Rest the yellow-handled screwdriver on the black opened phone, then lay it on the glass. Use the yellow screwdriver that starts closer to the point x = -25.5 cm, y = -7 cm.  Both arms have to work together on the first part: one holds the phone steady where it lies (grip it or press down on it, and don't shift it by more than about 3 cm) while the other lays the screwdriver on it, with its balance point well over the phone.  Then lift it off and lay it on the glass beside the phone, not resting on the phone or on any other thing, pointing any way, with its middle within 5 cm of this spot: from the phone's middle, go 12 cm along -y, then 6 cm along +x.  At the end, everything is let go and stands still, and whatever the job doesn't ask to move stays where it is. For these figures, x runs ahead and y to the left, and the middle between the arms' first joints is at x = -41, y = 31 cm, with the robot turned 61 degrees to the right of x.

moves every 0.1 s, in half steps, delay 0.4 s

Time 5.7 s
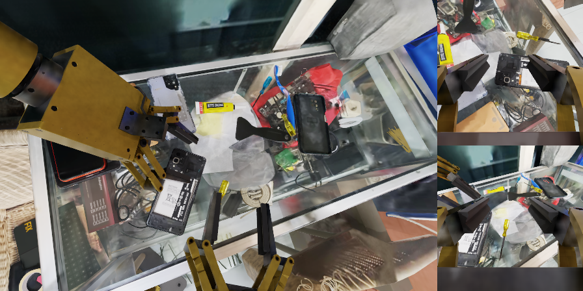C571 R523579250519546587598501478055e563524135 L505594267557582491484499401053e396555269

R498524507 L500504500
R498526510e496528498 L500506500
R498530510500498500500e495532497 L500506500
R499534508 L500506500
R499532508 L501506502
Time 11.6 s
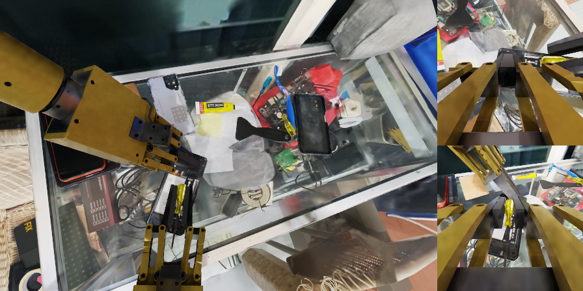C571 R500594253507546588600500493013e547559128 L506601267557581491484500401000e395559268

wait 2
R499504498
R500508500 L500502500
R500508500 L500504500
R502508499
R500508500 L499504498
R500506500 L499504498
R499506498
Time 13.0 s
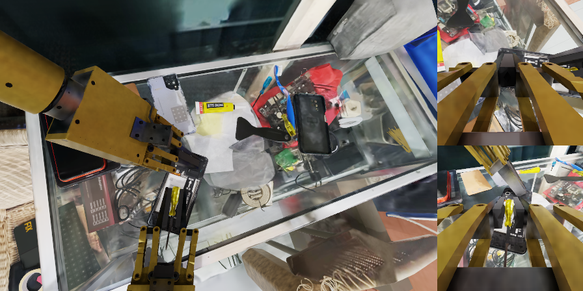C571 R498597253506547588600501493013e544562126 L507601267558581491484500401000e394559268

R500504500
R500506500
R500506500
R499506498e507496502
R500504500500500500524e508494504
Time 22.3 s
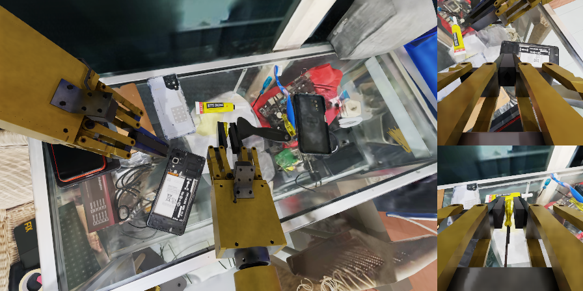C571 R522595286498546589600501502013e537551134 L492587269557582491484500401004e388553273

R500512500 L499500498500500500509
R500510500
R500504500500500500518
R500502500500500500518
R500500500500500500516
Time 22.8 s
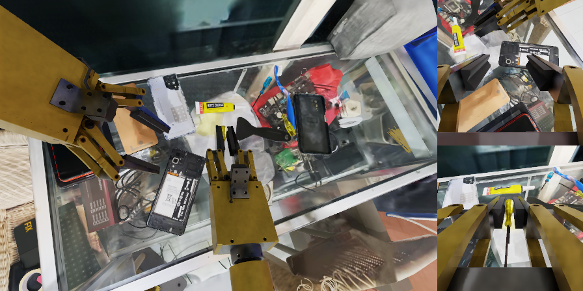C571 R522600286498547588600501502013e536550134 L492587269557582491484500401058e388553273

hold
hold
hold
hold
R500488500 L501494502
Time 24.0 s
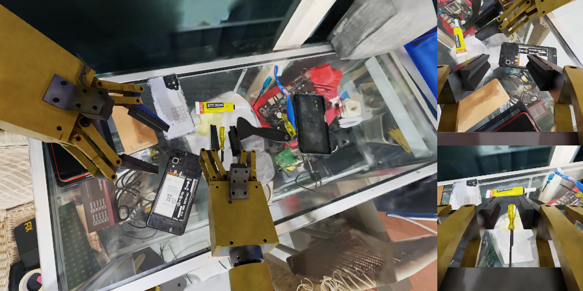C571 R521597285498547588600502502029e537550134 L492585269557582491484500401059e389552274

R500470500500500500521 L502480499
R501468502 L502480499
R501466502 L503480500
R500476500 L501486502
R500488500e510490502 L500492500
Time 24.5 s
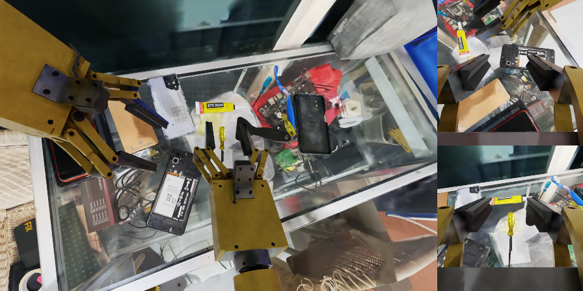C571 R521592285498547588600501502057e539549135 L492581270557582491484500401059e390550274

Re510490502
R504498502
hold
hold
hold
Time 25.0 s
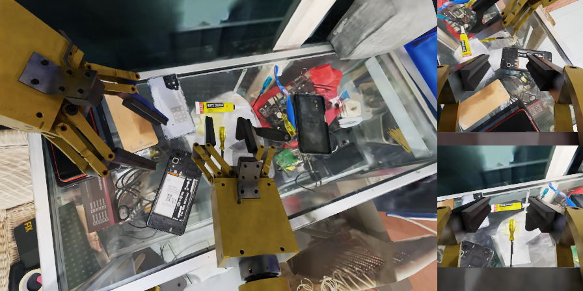C571 R520586285498547588600502502059e540547135 L492578270557582491484500401059e391548275

hold
hold
hold
hold
hold
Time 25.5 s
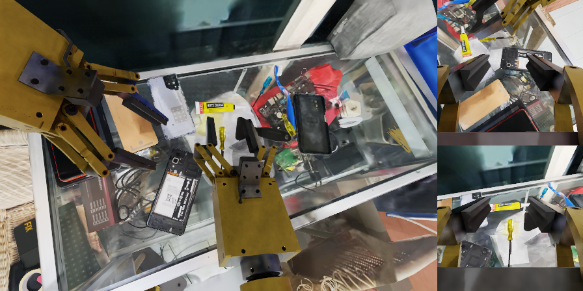C571 R521586285498547588600501502059e541547135 L492578270557582491484500401059e391548275

hold
hold
hold
hold
hold
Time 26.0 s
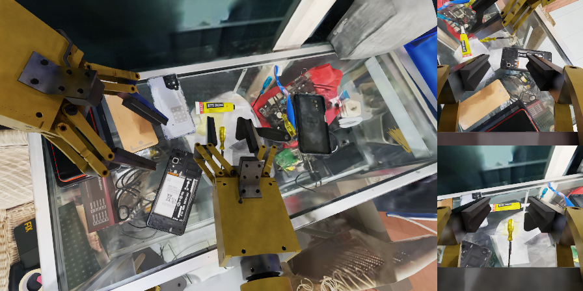C571 R521586285498547588600501502059e541547135 L492578270557582491484500401059e391548275

hold
hold
hold
hold
hold
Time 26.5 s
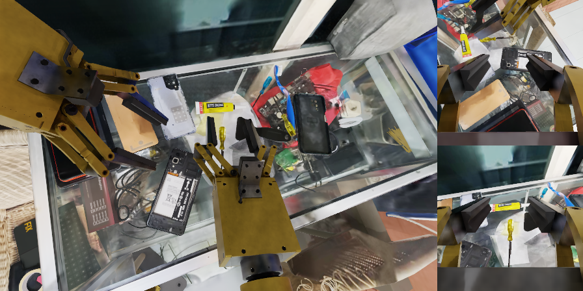C571 R521586285498547588600501502059e541547135 L492578270557582491484500401059e391548275

done
